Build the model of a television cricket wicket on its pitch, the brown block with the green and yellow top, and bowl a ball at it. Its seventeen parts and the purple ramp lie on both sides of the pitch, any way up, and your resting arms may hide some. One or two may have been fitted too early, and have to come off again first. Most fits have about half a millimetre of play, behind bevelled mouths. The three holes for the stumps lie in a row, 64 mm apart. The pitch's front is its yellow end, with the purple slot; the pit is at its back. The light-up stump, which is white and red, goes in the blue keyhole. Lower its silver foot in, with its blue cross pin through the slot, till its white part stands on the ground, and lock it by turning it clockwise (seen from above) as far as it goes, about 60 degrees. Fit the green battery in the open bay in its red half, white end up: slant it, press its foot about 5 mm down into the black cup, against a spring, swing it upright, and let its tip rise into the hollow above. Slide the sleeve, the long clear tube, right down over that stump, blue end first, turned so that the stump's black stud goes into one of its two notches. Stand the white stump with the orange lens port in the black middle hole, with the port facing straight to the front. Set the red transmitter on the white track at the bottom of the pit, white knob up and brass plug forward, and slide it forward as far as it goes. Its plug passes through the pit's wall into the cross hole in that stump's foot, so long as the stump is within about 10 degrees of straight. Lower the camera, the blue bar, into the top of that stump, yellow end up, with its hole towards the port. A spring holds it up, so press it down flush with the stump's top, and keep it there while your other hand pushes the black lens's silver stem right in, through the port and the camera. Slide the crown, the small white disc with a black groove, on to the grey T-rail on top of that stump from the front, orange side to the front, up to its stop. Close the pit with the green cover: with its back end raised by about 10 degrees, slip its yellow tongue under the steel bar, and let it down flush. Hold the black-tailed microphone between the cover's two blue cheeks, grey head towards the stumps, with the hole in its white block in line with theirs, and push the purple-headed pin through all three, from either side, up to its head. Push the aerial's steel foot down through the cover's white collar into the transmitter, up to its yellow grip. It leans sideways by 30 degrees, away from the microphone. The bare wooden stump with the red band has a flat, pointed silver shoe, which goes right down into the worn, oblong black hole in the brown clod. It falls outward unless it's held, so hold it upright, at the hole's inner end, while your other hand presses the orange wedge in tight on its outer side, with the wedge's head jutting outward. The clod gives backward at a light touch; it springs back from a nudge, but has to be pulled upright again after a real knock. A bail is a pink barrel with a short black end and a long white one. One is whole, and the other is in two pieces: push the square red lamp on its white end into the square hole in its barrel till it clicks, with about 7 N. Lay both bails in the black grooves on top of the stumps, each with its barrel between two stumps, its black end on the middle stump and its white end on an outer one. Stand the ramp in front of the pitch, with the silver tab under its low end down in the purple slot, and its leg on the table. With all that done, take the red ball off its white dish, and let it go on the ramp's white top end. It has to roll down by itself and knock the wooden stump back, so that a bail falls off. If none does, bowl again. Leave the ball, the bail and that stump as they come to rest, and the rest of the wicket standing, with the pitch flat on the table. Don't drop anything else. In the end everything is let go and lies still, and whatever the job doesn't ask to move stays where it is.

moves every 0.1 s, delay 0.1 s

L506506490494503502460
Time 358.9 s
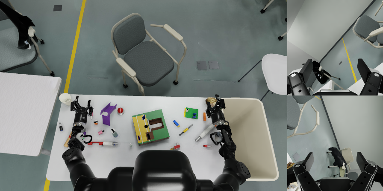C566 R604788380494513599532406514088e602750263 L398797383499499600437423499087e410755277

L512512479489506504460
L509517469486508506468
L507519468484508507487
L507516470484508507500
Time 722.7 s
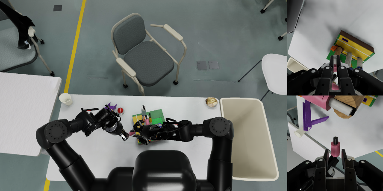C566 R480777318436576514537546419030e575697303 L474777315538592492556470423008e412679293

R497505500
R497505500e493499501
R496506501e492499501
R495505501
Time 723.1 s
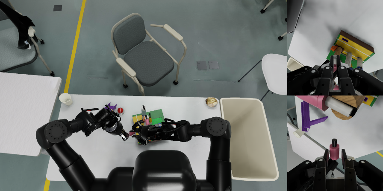C566 R479779318436576514537546419030e573698304 L474777315538592492556470423008e412679293

R497503500
R499502500500500500470
R500501500500500500470
R500501500500500500482
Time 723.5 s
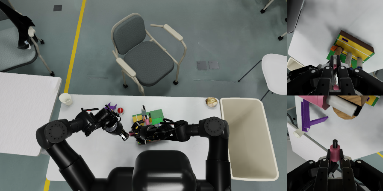C566 R478780318436576514537546420020e571699304 L474777315538592492556470423008e412679293

R500501500500500500482
R500501500500500500482
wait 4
L500500500500500500514
L500500500500500500509
L500500500500500500506
hold
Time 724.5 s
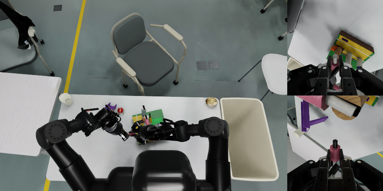C566 R478780318436576514537546420020e571699304 L474777315538592492556470423017e412679293

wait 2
L495489501
L491478502
L487473506503499500500
L484473508506498499500
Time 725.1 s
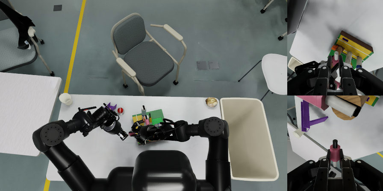C566 R478780318436576514537546420020e571699304 L471772315538592491556470423017e409677290

R501499503497505500490 L477481513510496499500
R503498506493510501490 L471488518512495499500e478496472
R503497508493510501490 L472492518511495499500e481499475
R504496512492512500490 L474491518511496498500
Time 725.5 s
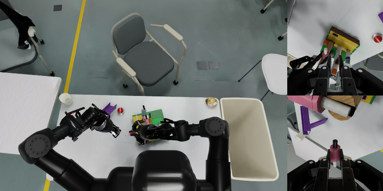C566 R478780320437576515530542414020e572700304 L462765320539592506560480422017e401675280

R504494514490515500490 L471493518511495499500
R503493516490516500490 L482496511506496499500
R503493517490516500490 L495498504
R503491517491516500490
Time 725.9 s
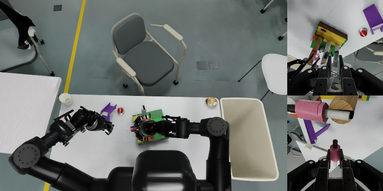C566 R480777326441579517508527404020e573700304 L454763326540590518563487423017e395677273

R503491517491516500490
R503491516491516499490
R503491516491517499490
R503491514492516499490
